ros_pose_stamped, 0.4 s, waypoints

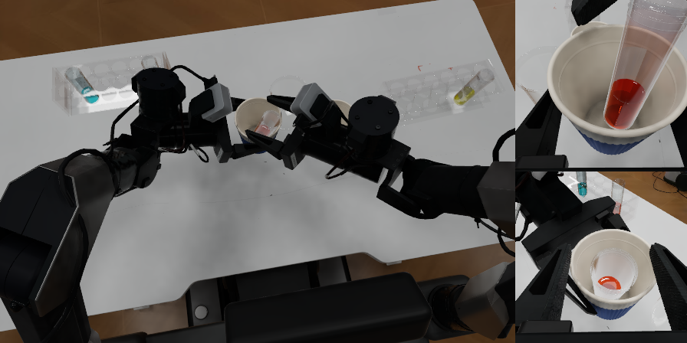R 339 -16 212, 62 75 -24, 77 -64 0, 62. L 351 -11 160, 3 -97 -26, -100 -3 0, 71. Camera 84 38 720, 32 -5 -95, -17 -99 0
right_pose: {position: {x: 0.3394, y: -0.0158, z: 0.2116}, orientation: {x: -0.712, y: -0.335, z: -0.558, w: 0.264}}
right_gripper: {position: 0.0616}
left_pose: {position: {x: 0.3513, y: -0.0113, z: 0.1596}, orientation: {x: 0.567, y: -0.554, z: 0.438, w: 0.424}}
left_gripper: {position: 0.0709}

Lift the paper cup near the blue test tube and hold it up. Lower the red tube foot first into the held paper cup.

right_pose: {position: {x: 0.3198, y: -0.0390, z: 0.2174}, orientation: {x: -0.713, y: -0.336, z: -0.556, w: 0.264}}
right_gripper: {position: 0.0617}
left_pose: {position: {x: 0.3517, y: -0.0112, z: 0.1600}, orientation: {x: 0.567, y: -0.554, z: 0.439, w: 0.423}}
left_gripper: {position: 0.0691}
